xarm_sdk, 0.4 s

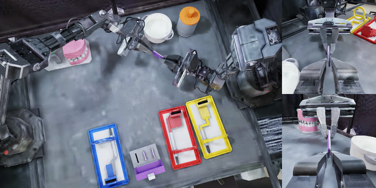R 162 -137 67, 66 75 -9, 75 -65 7, 2. L 193 -99 88, -56 -72 -42, -76 64 -9, 3. Camera -159 20 887, 24 -5 -97, -23 -97 -1
right.set_servo_cartesian([161.6, -137.3, 67.2, 142.3, -83.5, 86.5])
right.set_gripper_position(34)
left.set_servo_cartesian([192.8, -98.6, 87.7, -168.2, -64.8, -140.7])
left.set_gripper_position(40)

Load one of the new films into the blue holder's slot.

right.set_servo_cartesian([160.6, -136.3, 67.0, 142.4, -83.5, 86.5])
right.set_gripper_position(229)
left.set_servo_cartesian([193.5, -98.6, 88.0, -168.2, -64.8, -140.7])
left.set_gripper_position(0)
